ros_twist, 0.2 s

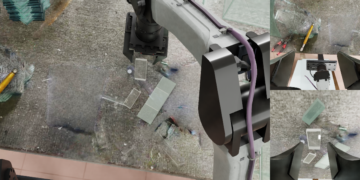R 360 -23 41, 18 0 -98, 5 -100 1, 50. L 272 278 296, 43 1 -90, 1 -100 -1, 87. Camera 1 2 699, 38 -2 -93, 13 -99 8

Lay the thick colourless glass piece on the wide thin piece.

right_twist: {linear: {x: -0.001, y: -0.003, z: -0.001}, angular: {x: 0.02, y: -0.01, z: 0.01}}
right_gripper: {position: 0.051}
left_twist: {linear: {x: 0.000, y: 0.000, z: 0.000}, angular: {x: 0.00, y: 0.00, z: 0.00}}
left_gripper: {position: 0.087}
